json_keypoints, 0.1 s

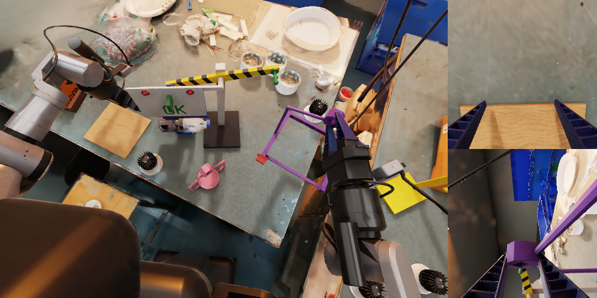R 405 -388 320, 100 6 0, 0 -1 -100, 40. L 555 247 27, 25 -9 -97, -34 -94 0, 96. Camera 146 -165 762, 35 4 -94, 11 -99 0
{"right": {"points": [285.7, -395.2, 320.2, 405.5, -387.3, 350.1, 405.5, -387.9, 290.1]}, "left": {"points": [525.2, 258.0, 142.9, 534.9, 193.0, 27.0, 574.7, 301.8, 27.2]}}

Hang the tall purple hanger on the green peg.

{"right": {"points": [311.2, -365.0, 324.6, 426.2, -330.7, 348.2, 426.2, -330.7, 300.9]}, "left": {"points": [525.3, 258.1, 143.0, 534.9, 192.7, 27.1, 574.8, 302.1, 27.2]}}
